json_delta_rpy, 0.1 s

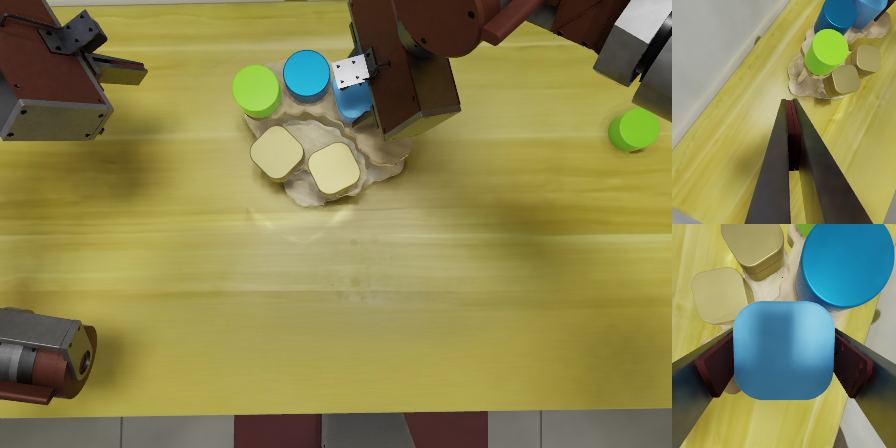R 554 31 143, -8 33 -94, 97 26 1, 58. L 558 276 201, 18 -47 -86, -81 -57 14, 0. Camera 377 50 742, 4 1 -100, 1 -100 -1

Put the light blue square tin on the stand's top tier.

{"right": {"position": {"x": 0.5, "y": 0.0, "z": -0.4}, "grip": 0.69}}
